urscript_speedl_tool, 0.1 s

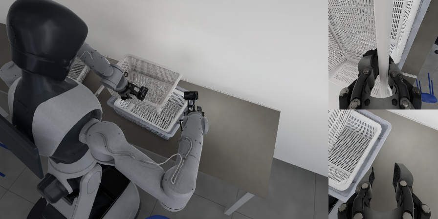R 155 972 668, 10 64 76, 99 -10 -4, 39. L -182 974 766, 22 94 27, -41 34 -85, 6. Camera 1215, 0 82 57, 100 0 0

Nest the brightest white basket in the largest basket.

speedl(in_tool([0.019, 0.207, -0.001, -0.17, 0.25, 0.69]), a=5) # right
rq_move(174) # right
speedl(in_tool([0.218, 0.052, 0.017, -0.03, 0.11, 0.33]), a=5) # left
rq_move(255) # left
